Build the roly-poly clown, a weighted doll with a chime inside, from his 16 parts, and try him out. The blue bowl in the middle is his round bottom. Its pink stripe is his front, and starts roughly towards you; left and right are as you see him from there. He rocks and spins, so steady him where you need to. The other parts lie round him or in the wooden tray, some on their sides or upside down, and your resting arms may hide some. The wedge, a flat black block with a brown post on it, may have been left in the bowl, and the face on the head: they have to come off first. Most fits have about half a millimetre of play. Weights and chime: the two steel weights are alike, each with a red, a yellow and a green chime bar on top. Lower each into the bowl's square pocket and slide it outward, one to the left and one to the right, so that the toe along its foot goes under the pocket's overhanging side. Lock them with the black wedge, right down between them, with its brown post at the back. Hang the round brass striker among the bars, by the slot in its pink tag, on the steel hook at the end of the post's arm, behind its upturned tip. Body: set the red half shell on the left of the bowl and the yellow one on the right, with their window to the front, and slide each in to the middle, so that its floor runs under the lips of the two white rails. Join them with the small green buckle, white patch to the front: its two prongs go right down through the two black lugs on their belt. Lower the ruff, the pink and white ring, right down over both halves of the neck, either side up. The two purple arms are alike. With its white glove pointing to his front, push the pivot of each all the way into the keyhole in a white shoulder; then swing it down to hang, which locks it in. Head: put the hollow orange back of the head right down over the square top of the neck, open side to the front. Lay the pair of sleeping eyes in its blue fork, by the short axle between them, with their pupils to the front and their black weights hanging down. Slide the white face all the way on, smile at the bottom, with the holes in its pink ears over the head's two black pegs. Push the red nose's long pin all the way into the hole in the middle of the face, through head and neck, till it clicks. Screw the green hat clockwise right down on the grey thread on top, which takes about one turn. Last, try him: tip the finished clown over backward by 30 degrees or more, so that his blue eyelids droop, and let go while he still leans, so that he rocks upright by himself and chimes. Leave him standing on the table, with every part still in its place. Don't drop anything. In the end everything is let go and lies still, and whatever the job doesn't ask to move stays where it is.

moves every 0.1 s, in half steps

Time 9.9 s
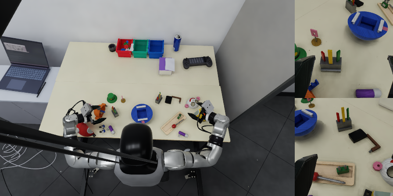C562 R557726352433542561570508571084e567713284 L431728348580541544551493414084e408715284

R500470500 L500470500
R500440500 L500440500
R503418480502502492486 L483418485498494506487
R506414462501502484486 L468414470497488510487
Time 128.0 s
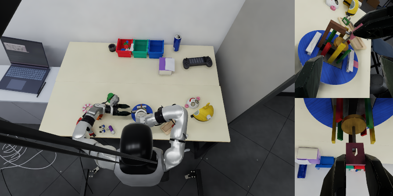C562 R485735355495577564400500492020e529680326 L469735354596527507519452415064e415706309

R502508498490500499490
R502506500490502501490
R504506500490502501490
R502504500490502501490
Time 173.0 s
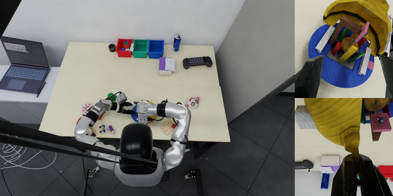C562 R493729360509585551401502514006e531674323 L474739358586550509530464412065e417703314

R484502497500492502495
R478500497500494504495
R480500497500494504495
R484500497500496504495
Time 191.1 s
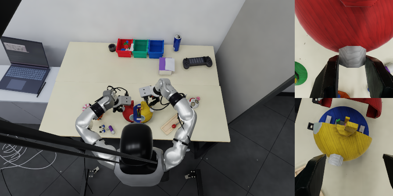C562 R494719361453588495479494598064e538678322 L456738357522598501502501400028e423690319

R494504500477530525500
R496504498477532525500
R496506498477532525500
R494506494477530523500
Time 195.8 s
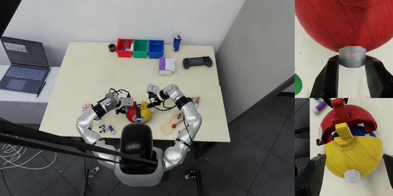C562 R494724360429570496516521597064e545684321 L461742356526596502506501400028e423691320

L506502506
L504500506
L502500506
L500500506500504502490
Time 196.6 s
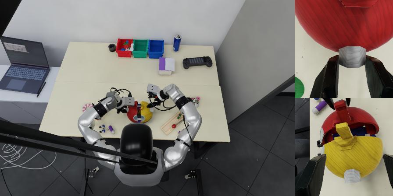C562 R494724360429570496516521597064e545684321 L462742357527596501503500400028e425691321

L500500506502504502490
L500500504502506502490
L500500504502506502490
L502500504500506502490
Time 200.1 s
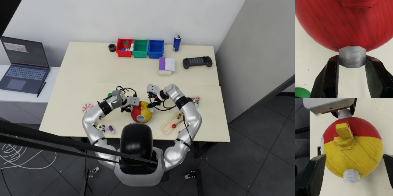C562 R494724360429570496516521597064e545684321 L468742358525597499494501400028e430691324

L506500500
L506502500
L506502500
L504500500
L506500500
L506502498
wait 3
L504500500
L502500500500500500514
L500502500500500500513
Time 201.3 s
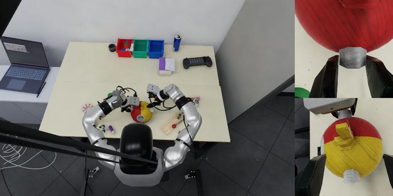C562 R494724360429570496516521597064e545684321 L469742358526597500494501400034e430691324

L498500500500500500511
L494500498
L488480499
L482458499
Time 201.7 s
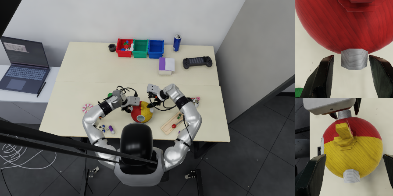C562 R494724360429570496516521597064e545684321 L468741359526597500494502400040e430691324

L480442499
L482442497
L486462497
L492482496
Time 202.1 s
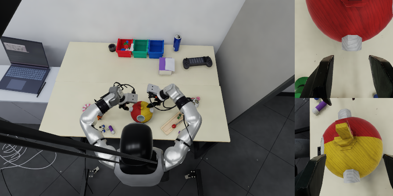C562 R494724360429570496516521597064e545684321 L467733359526597500493502400040e429686323

L494494498
L494494500
L494494500
L494494500
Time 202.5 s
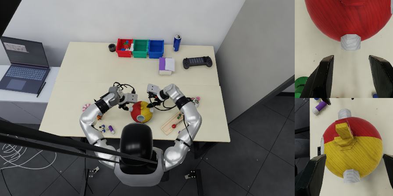C562 R494724360429570496516521597064e545684321 L466733358526597500494501400040e428686323

L496494500
L498496500
hold
hold
hold
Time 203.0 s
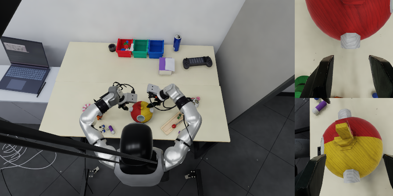C562 R494724360429570496516521597064e545684321 L466732358526597500494501400040e428686323

R520512499497502488476
R540522496497506476476
R562534495494510462487
R570540494492512456500
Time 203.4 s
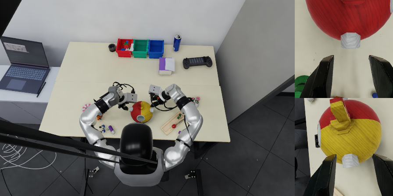C562 R501727360439579497522521595041e546682320 L466732358526597500494501400040e428686323

R574544494491512452500
R578544494489514453500
R580544494489514453500
R580544494491514452500
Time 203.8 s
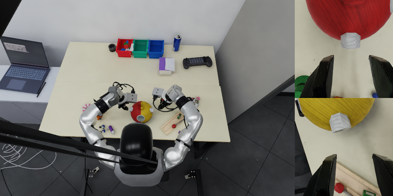C562 R513734358462592495534519592040e545680320 L466732358526597500494501400040e428686323

R580542494491512452500
R580542494491512450500
R582540496491512450500
R582536496493514452500
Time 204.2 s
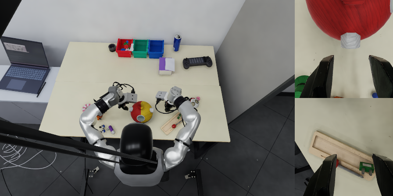C562 R526741357487599492544513589040e543681321 L466732358526597500494501400040e428686323

R560522499496510466500
R552520499496508470500
R552522499496508470500
R552522497496508470500
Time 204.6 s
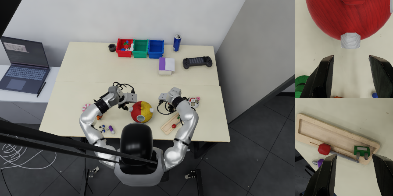C562 R533744356503599489549508587040e541682323 L466732358526597500494501400040e428686323

R546518498497508476500
R540514500499506478500
R536512500499506480500
R532510500499504482500
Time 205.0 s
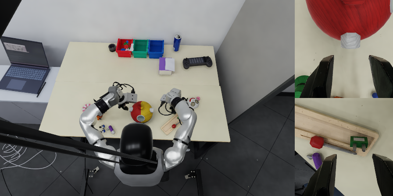C562 R537747356512598487552505585040e539684324 L466732358526597500494501400040e428686323

R532510500499504484500
R530508500499504484500
R530508498499504484500
R528506498499504486500
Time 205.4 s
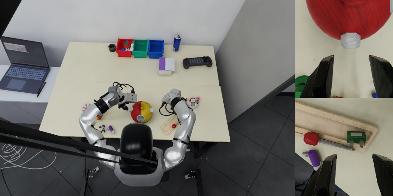C562 R540748355517598486553503585040e538685324 L466732358526597500494501400040e428686323

R524504501499502488500
R518502501499502490500
R514502501500500492500
R514502499e506508500
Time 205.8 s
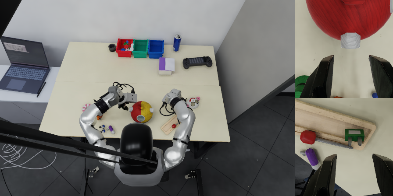C562 R541748356519597485554502584040e538685324 L466732358526597500494501400040e428686323

R514500501e506508500
R512498501
R506498504
R504500500
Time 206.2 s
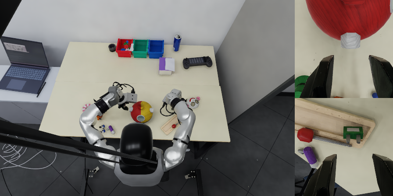C562 R542748356521597485554501584040e539686324 L466732358526597500494501400040e428686323

R504500502
hold
hold
hold
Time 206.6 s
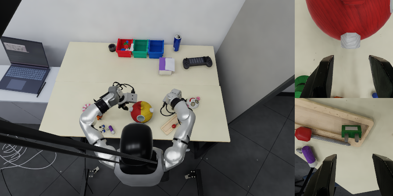C562 R543748356522596486554500584040e539686324 L466732358526597500494501400040e428686323

hold
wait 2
R504518498502502502500
R506534496
R504530496
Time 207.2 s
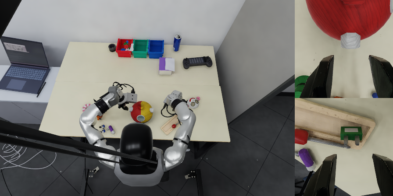C562 R544752355522597486554500584040e540689324 L466732358526597500494501400040e428686323

R500526496
R500524496502502504500
R500526496
R498518498
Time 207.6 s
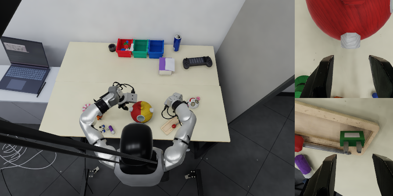C562 R545756355521597487555499584040e541691324 L466732358526597500494501400040e428686323

R498514498
R496514498
R498516498
R498518498
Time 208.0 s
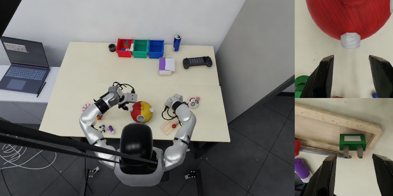C562 R546759354521597487555499584040e541693324 L466732358526597500494501400040e428686323

R498514498
R496508500
R494504500
R494502498
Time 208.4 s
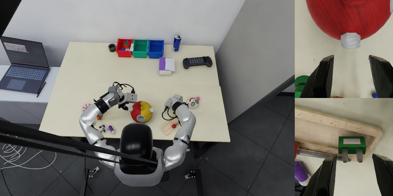C562 R546760354521597487555499584040e541694324 L466732358526597500494501400040e428686323

R496502498
R496502498
hold
hold
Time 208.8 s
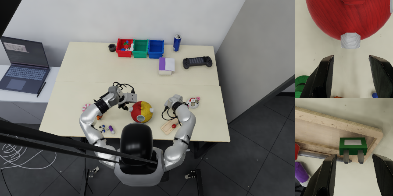C562 R545760354520597487555500584040e541694324 L466732358526597500494501400040e428686323

R500502498
R500504496500500502500
hold
hold
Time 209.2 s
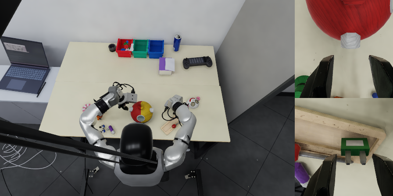C562 R545761354520597487555500584040e541694324 L466732358526597500494501400040e428686323

R500498502500500500460
R500498500500500500460
R502498502502500500476
R500500500502500500480
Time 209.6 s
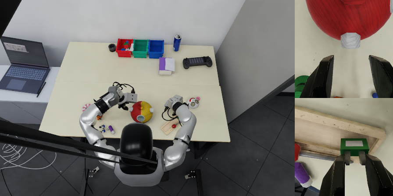C562 R545761354520597487555500584021e541694324 L466732358526597500494501400040e428686323

R500500500500500500480
R500500500500500500480
R500482500
R500466500
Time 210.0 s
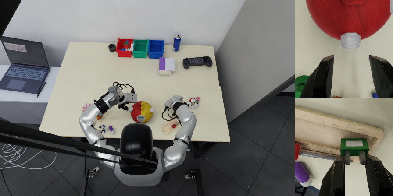C562 R545759354519597488555500584021e542693324 L466732358526597500494501400040e428686323

R500454498
R502452496
R502470496
R502488498
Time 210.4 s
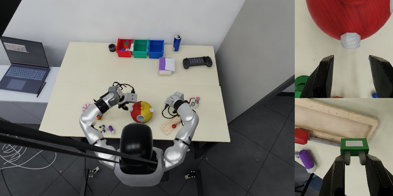C562 R545752354519597488555500583021e543688323 L466732358526597500494501400040e428686323

hold
hold
R504498502
R504498502
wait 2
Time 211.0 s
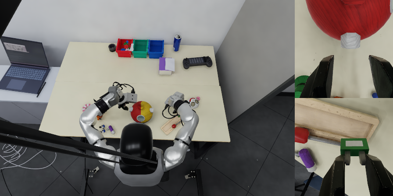C562 R545752354519597487555500583021e543687323 L466732358526597500494501400040e428686323

hold
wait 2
R492486498509496510490 L504482504501506490508
R484474499517492519490 L510462505503512480508
R470462496524488529490 L520442507506516468505
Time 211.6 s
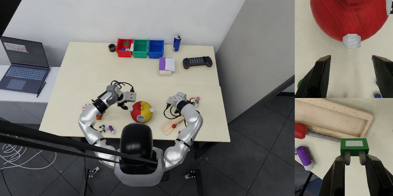C562 R546749354515599495554497584021e548685319 L467728359532595500491503400048e427685322

R456460496526482533490 L528436504506520464500
R454456496528480535490 L534434500508520460500
R452456497528480535490 L538436498506522460500
R450454499528480537490 L540438496506520460500
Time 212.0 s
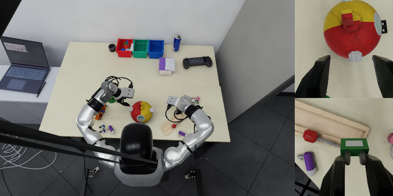C562 R542741353496599512548491587021e557681310 L472717360553585499481511402048e426685321

R450452499528478537490 L544438496506520460500
R452450499530478536490 L546442492506522460500
R452448499530478534490 L547442489506522460500e506498504
R450448499530480534490 L547444489506522458500e506498504
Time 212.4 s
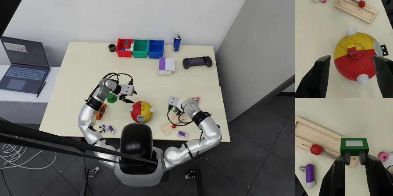C562 R536732353475593528541484590021e563679300 L480706359571570495473521406048e427686322

R452450497530480536490 L549448489506522458500
R454450496530480536490 L551452489506520460500
R456446496530480536490 L553454489506520460500
R454446496530480536490 L553460489506520458500
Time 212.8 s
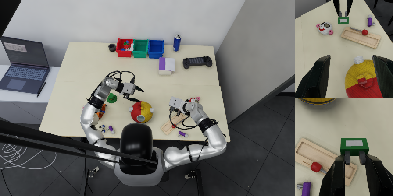C562 R531724353455580540537475590021e566680291 L489698357584552487467531411048e429687323

R456444496530480536490 L554466491506520458500
R456444494530480536490 L557478489508520458500
R460442494532480536490 L560488491508520458500
R460442494530482536490 L558506491508518462500
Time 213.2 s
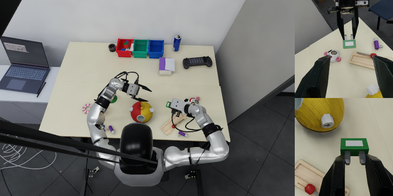C562 R525715352436561548533465588021e567680286 L500696356592531478466543416048e434693326

R464448494528484535490 L550514493506514468500
R474462497519488525490 L532512494505508478500
R480466497517490523490 L514506497503504490500
R482466499515492523490 L504500500
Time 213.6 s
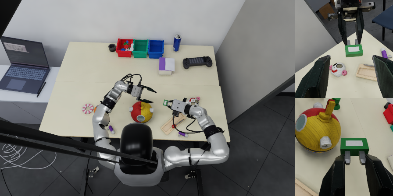C562 R521708351425545549531458585021e567680284 L505698356594521475468549419048e438698328

R482468497515492523490
R486472499511494519490 L504502496
R488476499509496518490 L504500494
R490478501507496516490 L504500494
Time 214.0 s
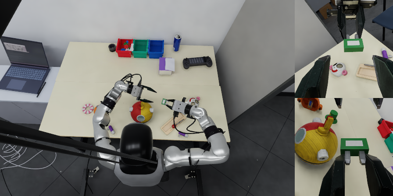C562 R519704351420534549531454583021e567680284 L505698356594521474467549419048e439698328

R490480501507496516490 L504500496
R490480501509496516490
R490480499507498516490
R492486500505498512490
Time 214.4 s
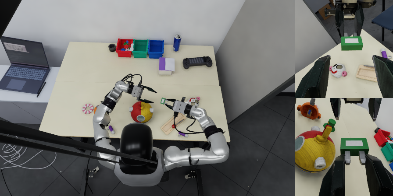C562 R518702351417527548532452582021e567681285 L505698355594520474467549419048e439698328

R496490500501500510490
R498494502498500508490
R500496502498502506490
hold
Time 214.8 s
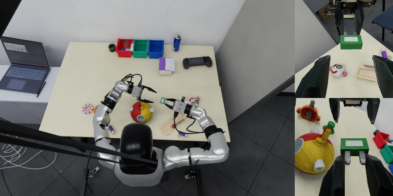C562 R517701351416526548532452582021e567681285 L505698355594520474467549419048e439698328

hold
R498494502
R498494500
R498496500
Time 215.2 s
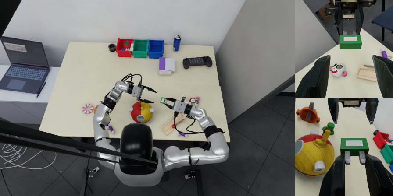C562 R517701351416525549533453582021e567681285 L505698355594520474467549419048e439698328

hold
hold
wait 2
L516504495498500498500
L528510490498500496500
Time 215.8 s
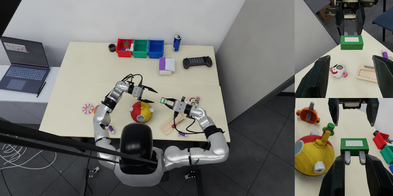C562 R517701351416524548533453582021e567681285 L507698355595519474468549419048e439699328

L531512488498502496500
L526512491
L522510495
L516510495
